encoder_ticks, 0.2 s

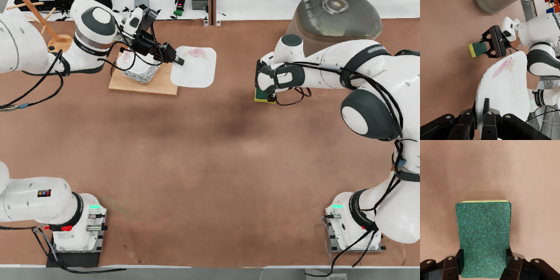R joints 46 32 -19 -119 19 147 -67, 520 -263 18, 0 0 -100, 99 -15 0, 54. L joints 5 10 -30 -119 -63 124 41, 493 124 294, -13 -82 -55, -35 -48 80, 10. Camera -92 7 1032, 36 1 -93, 0 -100 -1
2575,2411,1829,699,2268,3721,1280,54,2105,2166,1704,695,1329,3458,2517,10

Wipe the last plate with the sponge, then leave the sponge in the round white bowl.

2580,2390,1824,687,2263,3714,1283,13,2105,2166,1704,695,1329,3458,2517,0
